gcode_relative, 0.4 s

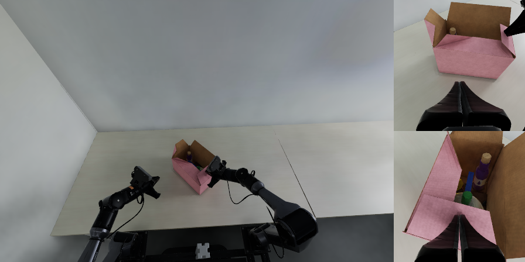R 297 -80 178, 43 61 -67, 82 -58 -1, 0. L 232 180 254, 61 -50 -62, -63 -77 0, 0. Camera -76 10 987, 64 -4 -77, -4 -100 2

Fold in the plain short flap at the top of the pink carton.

T1 G91 G1 X3.0 Y2.6 Z-12.2
T2 G91 G1 X0.3 Y1.0 Z0.0 A0.1 B0.0 C-0.2 S0.0
